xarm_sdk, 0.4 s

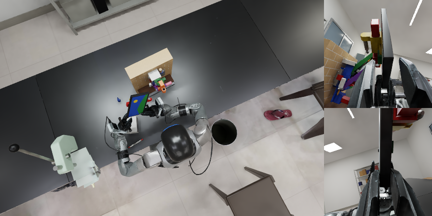R 241 95 222, 13 77 63, 95 8 -29, 12. L 242 156 241, 27 -64 72, -96 -9 28, 28. Camera 17 69 1189, 20 -8 -98, -41 -91 -1
right.set_servo_cartesian([240.6, 95.3, 221.9, -24.9, -46.2, -66.8])
right.set_gripper_position(122)
left.set_servo_cartesian([241.9, 156.5, 241.0, 21.3, -39.3, 81.4])
left.set_gripper_position(292)

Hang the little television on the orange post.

right.set_servo_cartesian([240.6, 95.3, 221.8, -25.0, -46.2, -66.8])
right.set_gripper_position(0)
left.set_servo_cartesian([246.2, 145.0, 251.8, 21.6, -39.2, 81.0])
left.set_gripper_position(245)
